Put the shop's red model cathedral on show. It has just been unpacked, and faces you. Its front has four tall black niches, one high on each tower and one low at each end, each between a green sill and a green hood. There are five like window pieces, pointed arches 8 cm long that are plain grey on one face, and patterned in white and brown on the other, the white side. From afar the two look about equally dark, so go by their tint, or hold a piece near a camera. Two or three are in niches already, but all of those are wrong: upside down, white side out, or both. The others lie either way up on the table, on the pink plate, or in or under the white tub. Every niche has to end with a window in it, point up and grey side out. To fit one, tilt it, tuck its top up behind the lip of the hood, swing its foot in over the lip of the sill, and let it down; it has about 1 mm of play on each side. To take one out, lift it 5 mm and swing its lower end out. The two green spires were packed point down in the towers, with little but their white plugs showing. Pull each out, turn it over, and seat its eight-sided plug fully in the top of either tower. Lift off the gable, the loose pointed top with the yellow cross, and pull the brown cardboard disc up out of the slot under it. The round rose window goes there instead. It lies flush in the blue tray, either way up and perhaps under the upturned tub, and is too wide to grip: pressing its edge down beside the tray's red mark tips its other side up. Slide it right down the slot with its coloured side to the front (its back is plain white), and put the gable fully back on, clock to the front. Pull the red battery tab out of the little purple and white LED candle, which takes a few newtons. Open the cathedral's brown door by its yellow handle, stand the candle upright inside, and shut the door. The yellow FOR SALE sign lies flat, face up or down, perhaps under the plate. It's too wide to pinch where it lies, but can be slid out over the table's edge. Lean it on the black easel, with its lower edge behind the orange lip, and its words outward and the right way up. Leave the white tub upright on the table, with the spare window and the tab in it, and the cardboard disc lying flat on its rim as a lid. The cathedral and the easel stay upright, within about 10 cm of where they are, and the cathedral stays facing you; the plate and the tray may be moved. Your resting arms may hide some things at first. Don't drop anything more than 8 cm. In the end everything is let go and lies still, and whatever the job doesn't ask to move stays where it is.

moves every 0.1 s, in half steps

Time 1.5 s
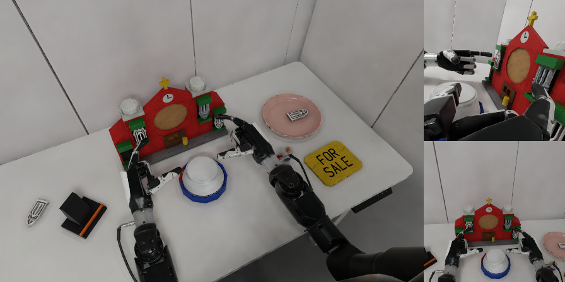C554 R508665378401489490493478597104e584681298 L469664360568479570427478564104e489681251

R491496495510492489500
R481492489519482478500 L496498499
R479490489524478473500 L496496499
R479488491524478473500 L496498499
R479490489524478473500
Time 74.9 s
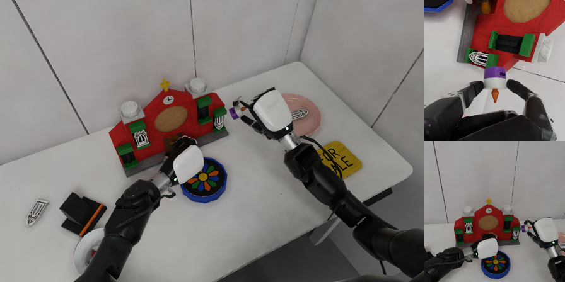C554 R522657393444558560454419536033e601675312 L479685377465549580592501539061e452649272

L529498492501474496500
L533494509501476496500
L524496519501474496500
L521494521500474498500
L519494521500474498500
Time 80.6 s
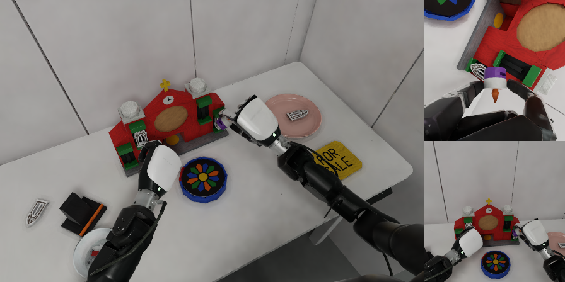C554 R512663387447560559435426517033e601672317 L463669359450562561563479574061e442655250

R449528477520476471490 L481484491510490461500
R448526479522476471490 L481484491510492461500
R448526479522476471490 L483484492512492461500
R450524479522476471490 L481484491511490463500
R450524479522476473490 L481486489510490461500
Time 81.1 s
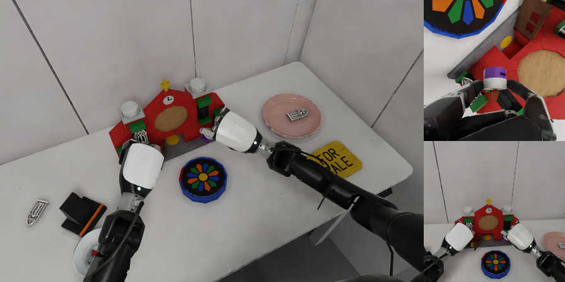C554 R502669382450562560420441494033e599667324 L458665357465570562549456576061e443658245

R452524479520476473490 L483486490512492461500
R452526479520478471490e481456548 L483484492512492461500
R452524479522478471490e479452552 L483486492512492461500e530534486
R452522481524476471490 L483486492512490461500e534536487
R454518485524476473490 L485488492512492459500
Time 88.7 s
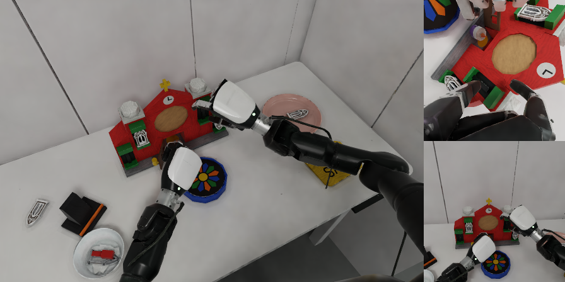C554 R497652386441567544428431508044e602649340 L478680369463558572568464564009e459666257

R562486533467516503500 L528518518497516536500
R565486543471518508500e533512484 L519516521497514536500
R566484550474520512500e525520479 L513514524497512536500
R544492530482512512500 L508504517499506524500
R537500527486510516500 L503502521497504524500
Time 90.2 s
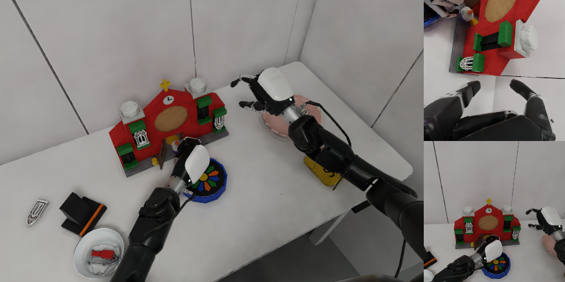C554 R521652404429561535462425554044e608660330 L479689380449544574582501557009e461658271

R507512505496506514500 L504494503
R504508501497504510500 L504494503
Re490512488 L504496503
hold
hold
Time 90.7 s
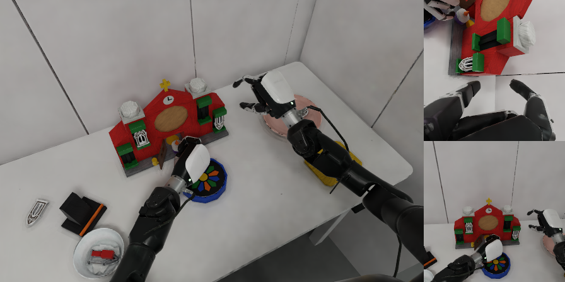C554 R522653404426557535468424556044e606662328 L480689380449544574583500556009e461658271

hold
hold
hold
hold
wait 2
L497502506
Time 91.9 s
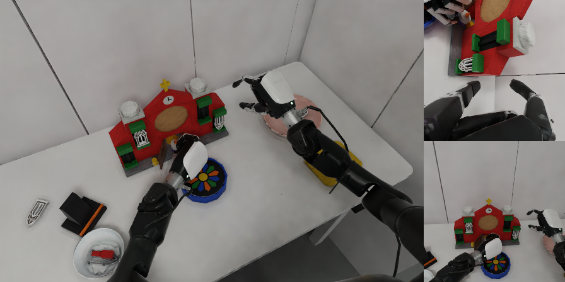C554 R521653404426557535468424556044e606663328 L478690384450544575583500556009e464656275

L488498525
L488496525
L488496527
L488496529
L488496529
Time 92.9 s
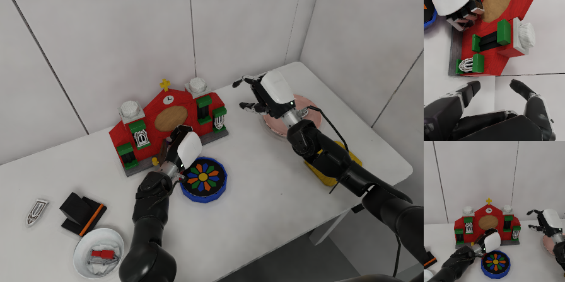C554 R521653404426557535468424556045e606663328 L474689392448543574582500557008e472650285

L531502436
L529508425
L508516441
L505506452
L508490455
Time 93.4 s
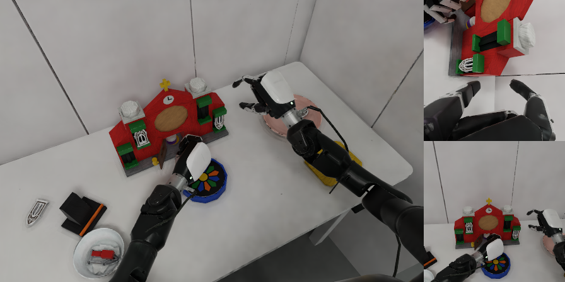C554 R521653404426557535468424556045e606663328 L481688381449544574582500557008e462657272

L515476452
L517476450
L507490467
L497502481
L493506493
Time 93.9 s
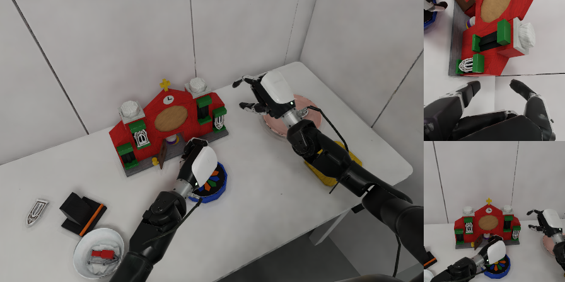C554 R521653404426557535468424556045e606663328 L485683375450543575583499556008e457659266

L491508495
L493508495
L493508495
L492506497
L496504499
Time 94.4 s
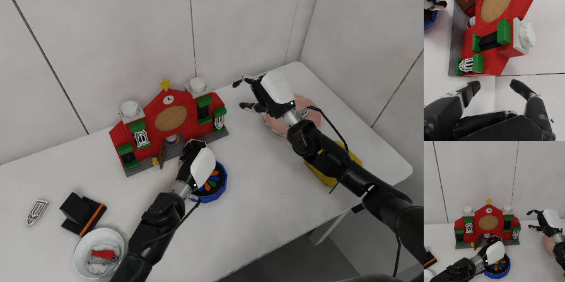C554 R521653404426557535468424556045e606663327 L484684374449544574583500556008e456659266

L498500500
hold
R485496476509492495500 L482488497493506493500
R471490449518486490500 L462476497484512486500
R466488441520482491500 L450466499486510488500
R451488447516482488500 L450452495494508485500
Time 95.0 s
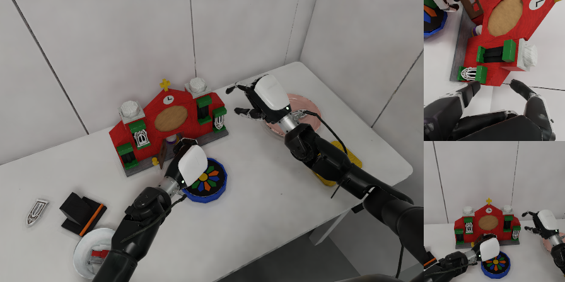C554 R517652398426558535461421548045e607663327 L480683372457554572586499551008e451655265

R443490460514484484500 L466458481495508477500e452460485
R436488465512486484500 L471466474495506477500e452464479
R432482468513486482496 L458472470501500480500
R426486469511486477500 L454468469506494475500
R435486475511488481500 L460478472506492475500
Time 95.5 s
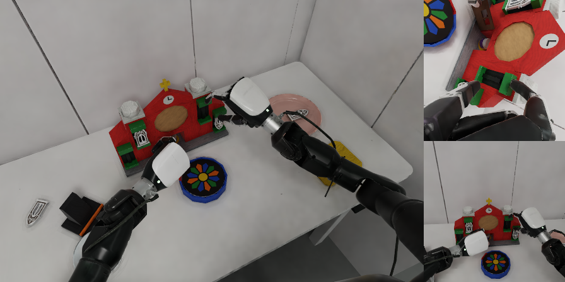C554 R503652389434567532441426533045e601659332 L471675366472564571584481550008e442650259

R437486475511490479500e459484520 L445488476507484479500
R437494475512492475500e455482520 L432494478507476479500e482506459
R447492476508492483500 L442496484506480483500e484502467
R449490475510490483495 L437500485503478490500
R453498475514492476495 L433504487504472488500
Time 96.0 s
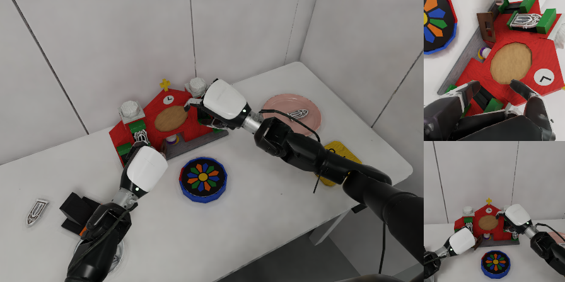C554 R491653384445576534426436523043e593655336 L457674362469565570571467562008e439651251

R459498476511494479500 L443502490504474488500
R458500472513492480500 L437502485502472488500
R458506470518492476500 L434502483502470486500
R465504475513494482500e467494501 L447500486503476490500
R466508471515494480494e464498499 L456494484504476484500
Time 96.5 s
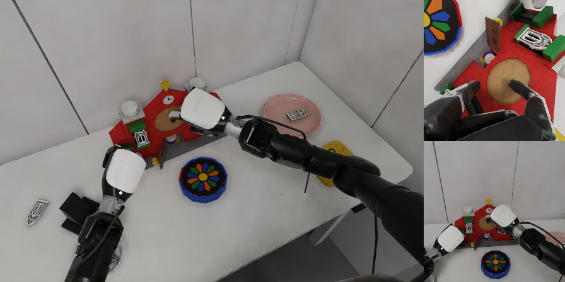C554 R483656379459581541414450513040e586651339 L443674359460567563553461575008e440655246

R462518466518494476494 L458484480507474477500
R459528462522492473495 L467468477511476467500
R457532460524492471500 L477462477513480463500
R459536464526492473500 L478464481511482463500e521532479
R458536468528490476500 L474470484509482463500e526532488
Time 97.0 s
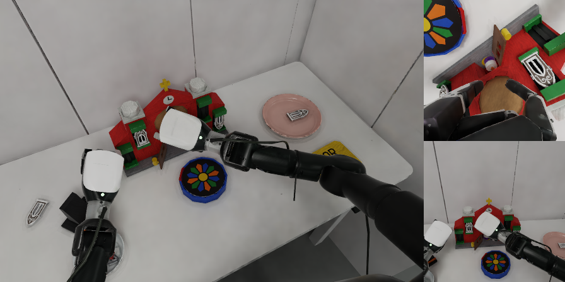C554 R475663372475579556405469501033e578649339 L434666355466572561525444579008e442659241

R461534472528486476500 L465484489506480460500
R465532479528486476500 L465494491502482460500
R469524488528484476500 L478498497501488476500
R475520490528482476500 L490494501503494492500e518516505
R482516499525482477500 Le520516505
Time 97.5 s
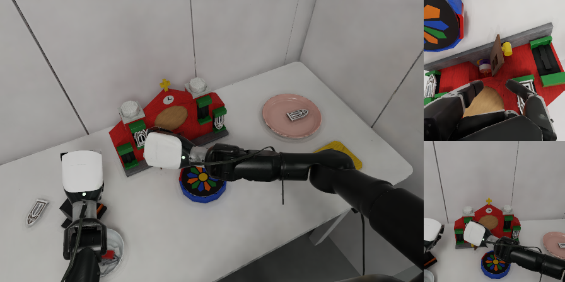C554 R469671369483569571402491485033e571646339 L428665353474577559506440580008e445662241

R487516506523484479500 L508502503
R490516511514492486500 L506502501
R493514509505496495500
R493512505
R495512505
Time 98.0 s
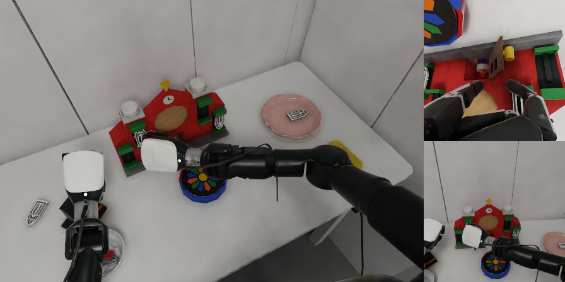C554 R467674371484564575402500479033e568643340 L429666353476577559505440580008e446663241

R495514505 Le512510504
R495514505 Le514510504
R495512503
R498506502
hold
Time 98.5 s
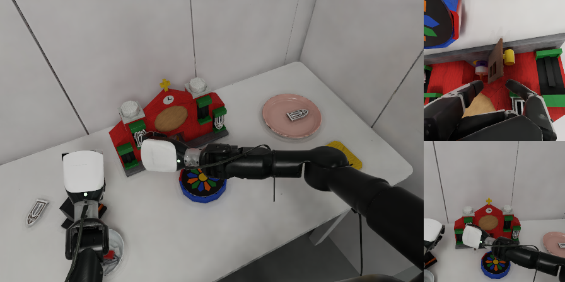C554 R467676372484564575402500479033e567643340 L429665353476577559505440580008e448665241

hold
hold
R498518502
R495538505500500502500
R499532504
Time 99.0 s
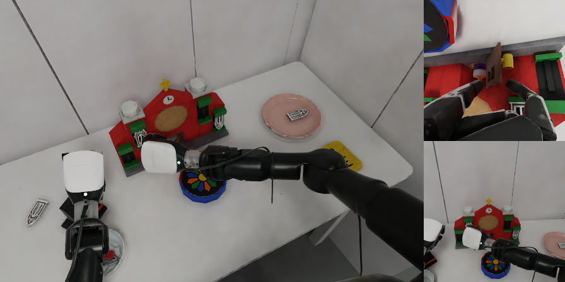C554 R466680373483564575402500479033e567645339 L429665353476577559505440580008e448665241

R502518500
R525502497
R549496497
R566498503
R573502514
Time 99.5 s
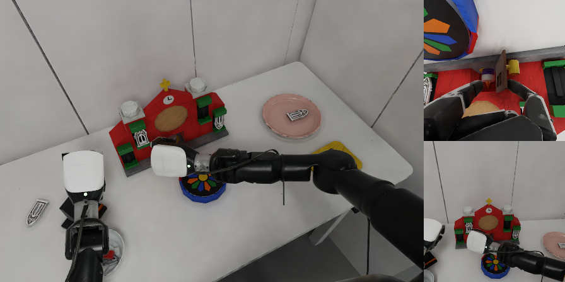C554 R473681371482564574403499478033e574646340 L429665353476577559505440580008e448665241

R569502528
R564502535
R554500548
R546498557
R533498565
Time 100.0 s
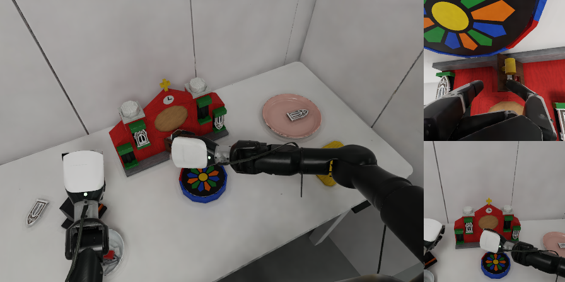C554 R484681378482564575403499477032e584645342 L429665353476577559505440580008e448665241

R528498573
R512496558
R502494543
R495494534
R492494531
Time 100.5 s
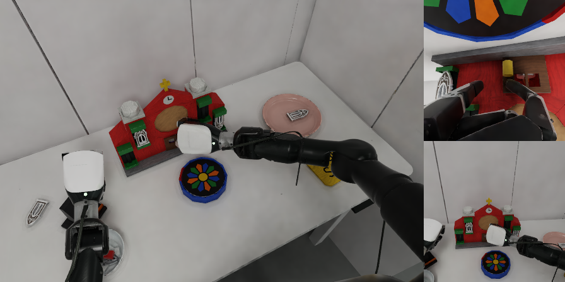C554 R487682390484564575402500478032e583642344 L429665353476577559505440580008e448665241

R493494519
R497494510
R507486491
R515480478
R518478470499502504500
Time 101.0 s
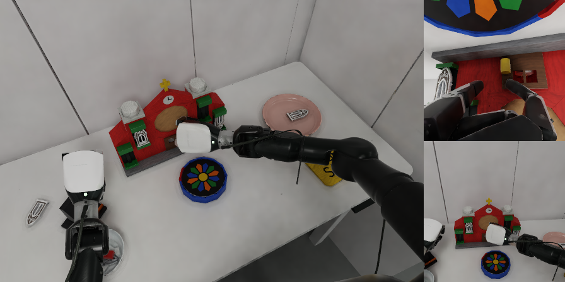C554 R487680389484564575402501478032e584642345 L429665353476577559505440580008e448665241

R516488484
R514492486
R512490486
R510486485
R510488487
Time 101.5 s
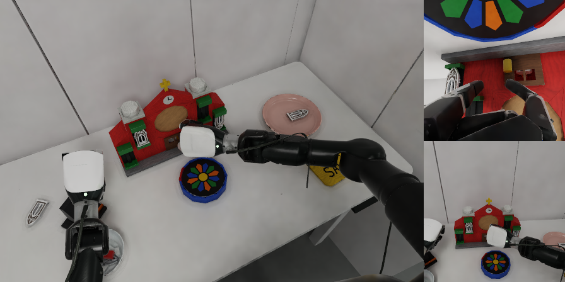C554 R490678385483564575402500479032e588642345 L429665353476577559505440580008e448665241

R509488491
R509490491
R510490489
R509492493
R506494499
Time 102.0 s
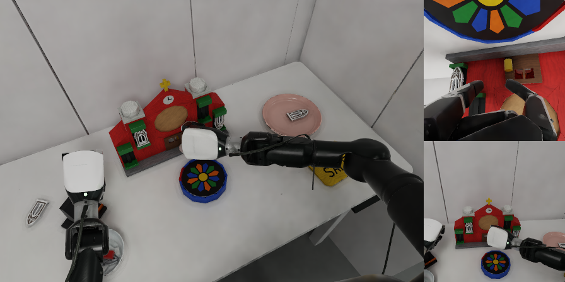C554 R491677382483563575402500478032e591642345 L429665353476577559505440580008e448665241

R504496503
R504496503
R502496502
hold
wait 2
R526508514510492503506
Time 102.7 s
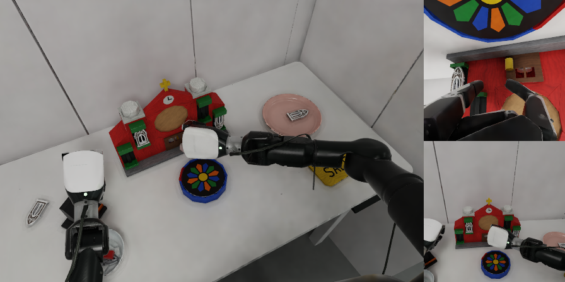C554 R492676382483564575402499479032e591642345 L429665353476577559505440580008e448665241

R551518527519484509506
R555524528515488506500
R566540532512490500512
R567534528516484502512
R555528522514488502508
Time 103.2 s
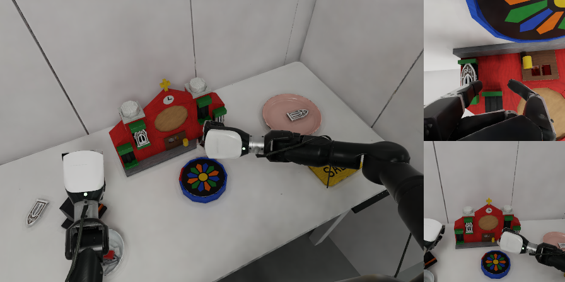C554 R503679388467551580407495465038e602644343 L429665353476577559505440580008e448665241

R563530529516492500512
R555524522518488503511
R548520517516488502507
R537522527516490500500
R520518529518490501500
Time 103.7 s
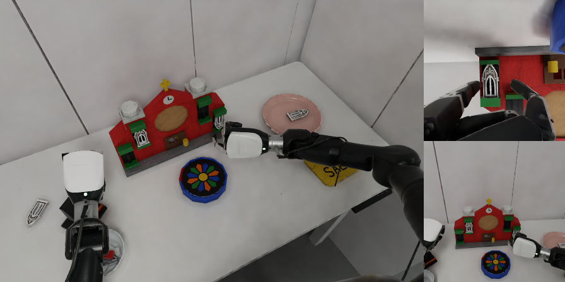C554 R513682394458537583410497456045e607645342 L429665353476577559505440580008e448665241

R511514526514492500500e479520491
R496510516506496499500e477520493
R492504517
R490504515
R490506511
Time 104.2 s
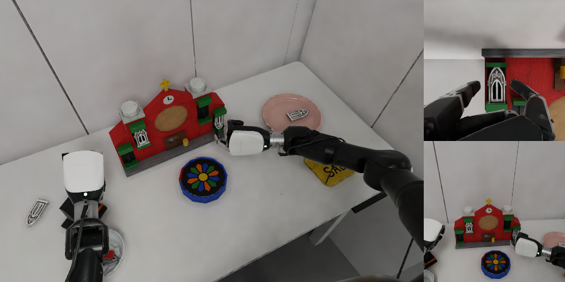C554 R514683398456533584411500454045e603647341 L429665353476577559505440580008e448665241

R486500512
R486500512
R489500509498498500500
R493502503e489510494
R496502499e495510493
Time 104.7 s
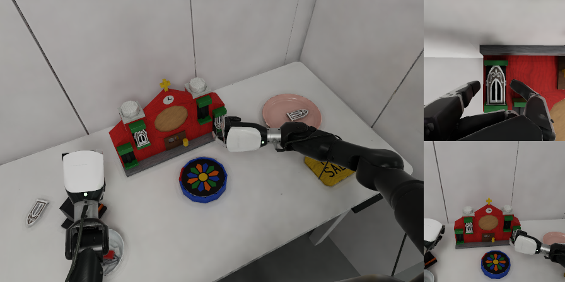C554 R512682401456533583412500453045e599647341 L429665353476577559505440580008e448665241

R496500497
R499508496
R497508493
R497506495
R498504498
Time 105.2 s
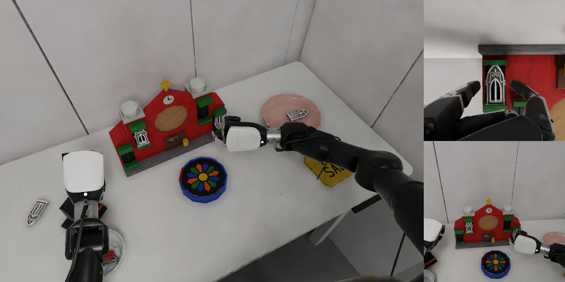C554 R512683401456534583412499453045e598648341 L429665353476577559505440580008e448665241

hold
hold
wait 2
R495500507
R492500515
R491498519
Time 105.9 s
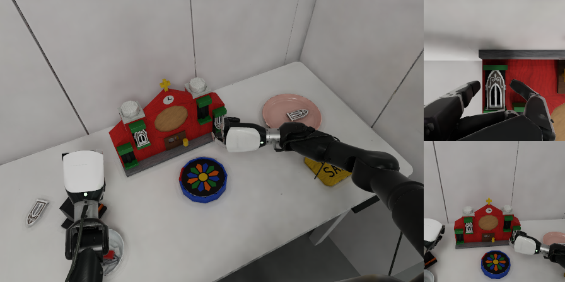C554 R511685401456535583412500453045e596648341 L429665353476577559505440580008e448665241

R490492513
R490492513
R492494515
R491494519
R489492519
